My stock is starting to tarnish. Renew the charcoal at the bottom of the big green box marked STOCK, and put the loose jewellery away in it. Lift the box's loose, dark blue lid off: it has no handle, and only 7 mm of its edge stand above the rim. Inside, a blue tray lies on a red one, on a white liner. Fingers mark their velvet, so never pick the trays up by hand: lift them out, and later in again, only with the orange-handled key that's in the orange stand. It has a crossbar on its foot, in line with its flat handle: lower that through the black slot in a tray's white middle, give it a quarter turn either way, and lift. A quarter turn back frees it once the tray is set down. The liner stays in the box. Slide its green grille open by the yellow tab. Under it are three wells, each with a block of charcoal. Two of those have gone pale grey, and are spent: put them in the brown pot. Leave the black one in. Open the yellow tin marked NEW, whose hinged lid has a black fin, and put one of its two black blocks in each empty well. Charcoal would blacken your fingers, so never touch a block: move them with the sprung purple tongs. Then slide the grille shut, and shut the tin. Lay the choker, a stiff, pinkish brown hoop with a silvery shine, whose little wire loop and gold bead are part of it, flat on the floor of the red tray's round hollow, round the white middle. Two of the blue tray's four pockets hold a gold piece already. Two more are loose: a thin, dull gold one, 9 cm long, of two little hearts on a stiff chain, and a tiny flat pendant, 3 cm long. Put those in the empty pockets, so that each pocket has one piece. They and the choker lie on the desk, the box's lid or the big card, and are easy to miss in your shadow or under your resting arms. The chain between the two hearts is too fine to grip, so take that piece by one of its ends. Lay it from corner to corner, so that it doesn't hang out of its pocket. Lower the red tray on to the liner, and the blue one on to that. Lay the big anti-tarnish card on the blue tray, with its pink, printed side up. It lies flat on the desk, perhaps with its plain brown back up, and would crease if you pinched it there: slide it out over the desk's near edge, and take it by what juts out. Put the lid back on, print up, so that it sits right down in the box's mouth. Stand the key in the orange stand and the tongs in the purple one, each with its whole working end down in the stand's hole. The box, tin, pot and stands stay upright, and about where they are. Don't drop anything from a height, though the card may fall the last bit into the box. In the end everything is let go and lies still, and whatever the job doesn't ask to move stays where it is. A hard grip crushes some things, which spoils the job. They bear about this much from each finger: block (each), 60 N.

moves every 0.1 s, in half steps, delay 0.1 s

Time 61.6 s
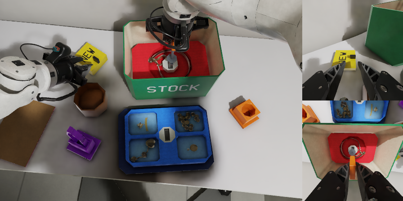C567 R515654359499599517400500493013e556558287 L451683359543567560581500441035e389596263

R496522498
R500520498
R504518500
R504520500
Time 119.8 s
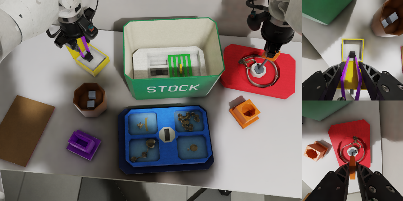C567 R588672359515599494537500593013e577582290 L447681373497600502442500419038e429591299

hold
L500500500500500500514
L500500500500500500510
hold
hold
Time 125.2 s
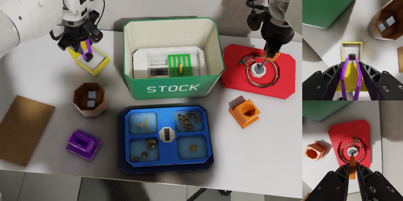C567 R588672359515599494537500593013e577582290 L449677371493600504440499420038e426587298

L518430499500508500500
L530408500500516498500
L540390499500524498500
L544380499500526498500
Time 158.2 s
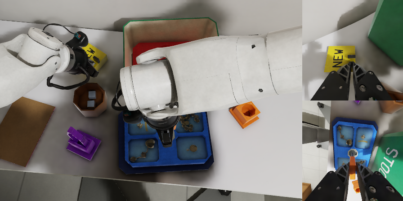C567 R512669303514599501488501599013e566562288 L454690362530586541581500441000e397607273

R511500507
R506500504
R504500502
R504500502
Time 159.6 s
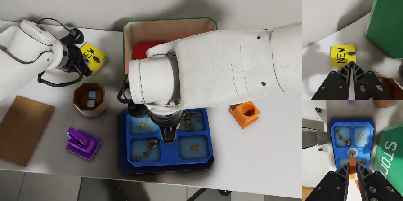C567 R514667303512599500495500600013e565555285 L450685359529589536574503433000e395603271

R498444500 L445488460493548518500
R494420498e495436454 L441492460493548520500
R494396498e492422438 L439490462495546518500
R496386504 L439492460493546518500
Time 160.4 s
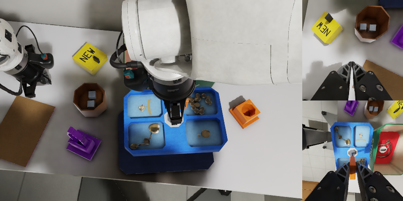C567 R515633306512599499494502600013e563534267 L423683340515599509509507401000e389593264

R503460602 L441492458493548518500
R503484606 L449494459493544516500
R501496606 L454494465495540516500
R501500608 L479494481497524508500
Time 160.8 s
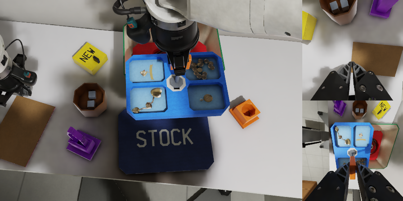C567 R517625326513599501494500600013e555535269 L410683331502600500475501403000e387591259

R499500610 L500494496500506502500
R497504612e460578565 L506494504
R498510614e452598567 L506496502
R493542581 L506496502
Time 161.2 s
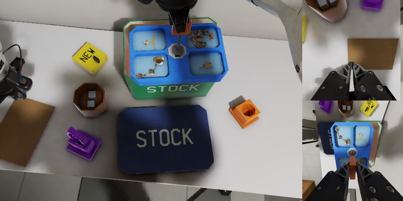C567 R518625349513599501494500600013e547548280 L408683330499600500470499405000e387591258

R493572547 L506496502
R495576516 L502496502
R496570502 L502496502
R496538496
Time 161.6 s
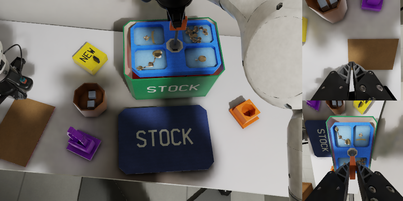C567 R518638358513599501495499600013e542561288 L408682330499600500469500405000e386591258

R496512494
R496498500
R496498500
R496500498
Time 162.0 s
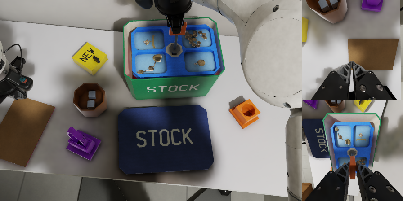C567 R518642358513599501495500600013e543562288 L408682330499600500469500405000e386591258

R496500498
hold
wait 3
R498518498
R496536496500502500490
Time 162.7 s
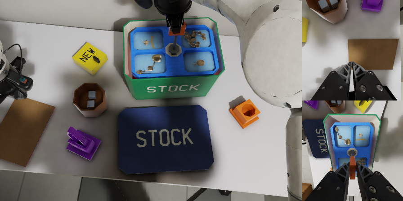C567 R517642358512599501494500600013e543563289 L408682330499600500469500405000e386591258

R495546492
R497544492
R500534494
R500526498
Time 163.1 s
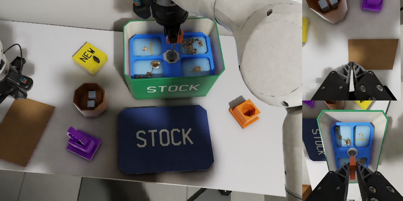C567 R516650357512599501495500600013e543565290 L408682330499600500469500405000e386591258

R500522500
R500522500
R502514500
R502506498
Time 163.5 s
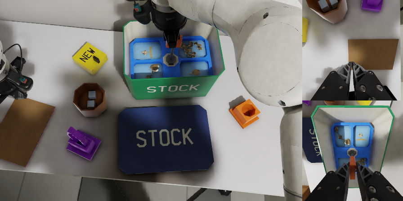C567 R516654357512599501495500600013e543567290 L408682330499600500469500405000e386591258

hold
hold
R502502500500482498490
R500502500500462498490
R500502500500446498490
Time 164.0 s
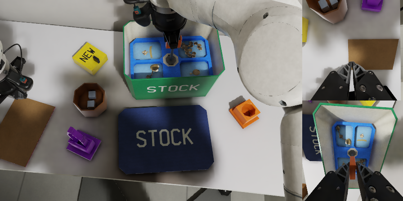C567 R516654357512599502486500599013e543567290 L408682330499600500469500405000e386591258

R500502500500438500490
R500502500500436500490
R500502498500436500490
R498502498500436498490e532492500
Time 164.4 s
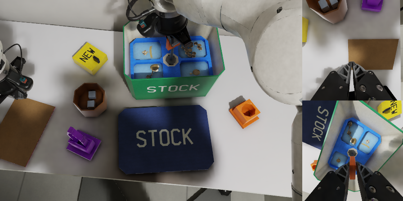C567 R516654357510599508438500578013e547563289 L408682330499600500469500405000e386591258

R498502498500436498490e534498502
R494502494498436502490
R496502494498434502490
R498502496498434500490
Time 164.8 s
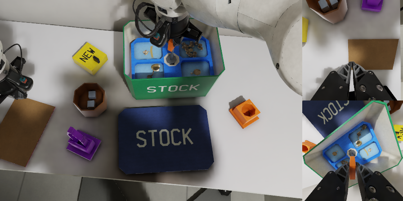C567 R515654358506599512411500545013e552561289 L408682330499600500469500405000e386591258

R498502498498436498490
R500502498498446500490
R500502498498454500490e530512504
R500502496500476500490e524512504
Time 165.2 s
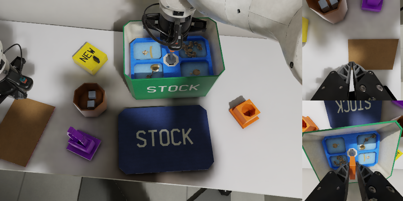C567 R515654358501599512400501502013e555560288 L408682330499600500469500405000e386591258

R494502496
R496502496
hold
hold
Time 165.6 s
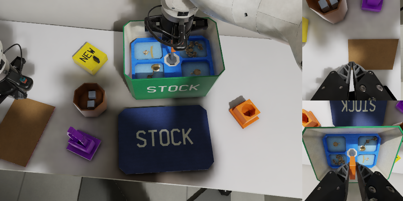C567 R515654358500599513400501496013e558561289 L408682330499600500469500405000e386591258

hold
R500500496502506500490
R500498494506512502490
R501498488512506501490
R503498486516500499490
R503498484516498499490
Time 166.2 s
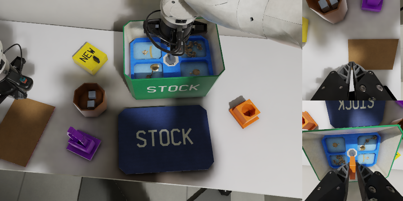C567 R515654356500598521400500500013e560558287 L408682330499600500469500405000e386591258

R503498482514498499490
R504498494508494499490
R505498508502492498490
R505498514500492500490
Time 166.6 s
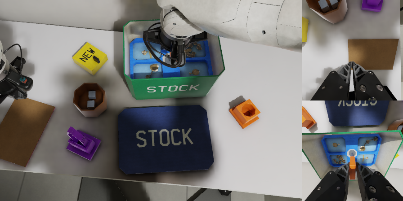C567 R514654354499596527400500497013e563555285 L408682330499600500469500405000e386591258

R505498516502492500490e508512505
R507496512
R504490506
R502486504
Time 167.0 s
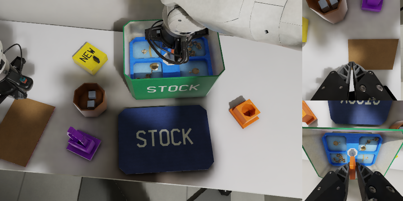C567 R515654356498596527400500492013e564556285 L408682330499600500469500405000e386591258

R502484504
R502490504
R504494504
R504496504
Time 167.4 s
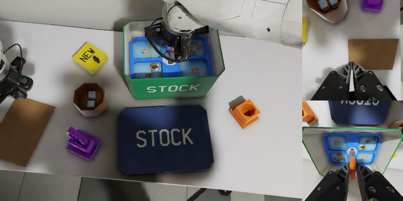C567 R515652356498596527400500492013e564555285 L408682330499600500469500405000e386591258

R504496504
R502498504
R502498504
R502498502
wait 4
R502478500
R504458500
R525434488498514502490
R548424473496530502490
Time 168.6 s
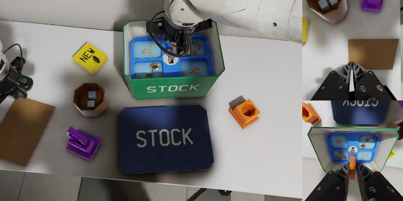C567 R517646355499596527400500495013e566552283 L408682330499600500469500405000e386591258

R572418461496538502490
R587422452494542502490e569464447
R605448445494546502490e585482446
R604474437494544504490
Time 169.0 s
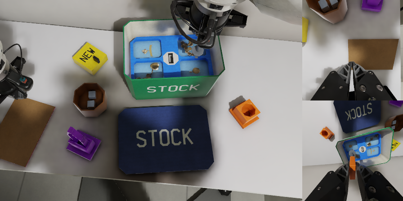C567 R533631347505597522403499525013e576544273 L408682330499600500469500405000e386591258

R606504433494544504490
R610520435494546502490
R598552439492546503490e572532465
R583574448492546505490e565546480
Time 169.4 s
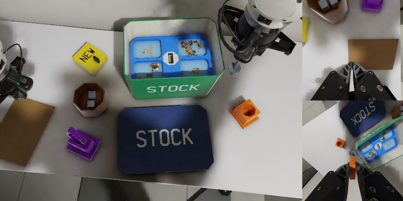C567 R556632334509598517418498557013e592544262 L408682330499600500469500405000e386591258

R565600454490542505490
R556610462492540503490
R546602467492534503490
R538588471492530503490e527550510
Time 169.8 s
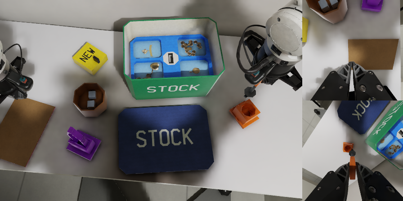C567 R571653326510599508442499581013e602553261 L408682330499600500469500405000e386591258

R519548485496516500490e518534505
R504518494
hold
hold
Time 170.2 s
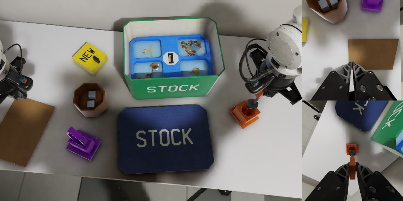C567 R573659324510599506448501585013e604558262 L408682330499600500469500405000e386591258

hold
R500514496
R502528494
R504540494
R504546494
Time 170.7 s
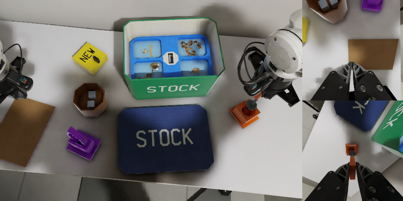C567 R573662324510599506447500585013e604559263 L408682330499600500469500405000e386591258

R502546496
R502542498
R502532498e505522508
R502524498e506520504
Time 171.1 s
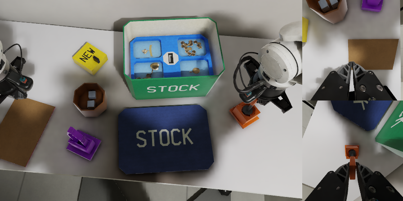C567 R573670323510599506447500585013e604563265 L408682330499600500469500405000e386591258

R500514498500500502533
R500504500500500502533
R500500500500500502525
R500500500500500500506
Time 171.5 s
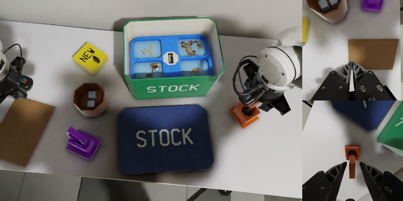C567 R574673323510599506447500585044e605565266 L408682330499600500469500405000e387591258

hold
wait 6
R500470500 L503520512
R500440500 L507538522
R469442486500510506476 L510556527
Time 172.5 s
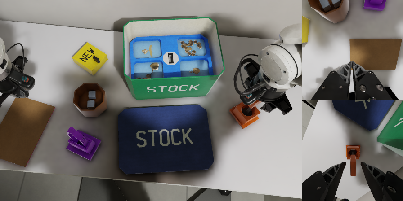C567 R574669323510599505448501585045e605564265 L409684332499600501469500405000e388592260

R442458466497522512476 L510566531498498498500
R424512449495530518467e514526497 L503554520
R418556445495536520478e517552511 L494536506
R426592439489536521492 L496526502
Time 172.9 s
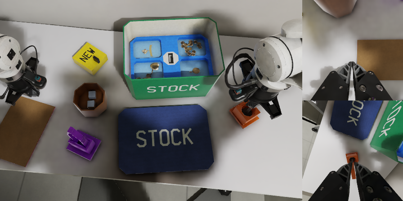C567 R562666316502600503465497594004e607565262 L412695337500600500469500405000e392594268

R437600450491534521500 L500526500
R451592459493530516500 L493516478
R459578463493524514500 L485508459
R476542478495512508500e506546502 L485504451
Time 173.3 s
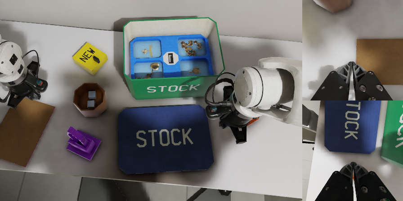C567 R550684307488599500489499599000e608577266 L410698335500600500470500405000e392595267

R495514490e506522498 L489502451
L487502449
L487502451
L489502451
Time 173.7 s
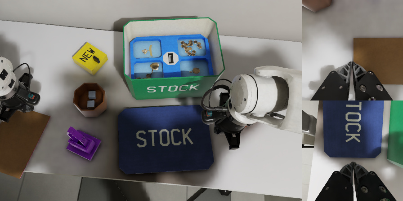C567 R548688305486599499492500600000e609582266 L407698325500600500470500405000e387594259

L489502451
L489502453
L489502453
L494502472
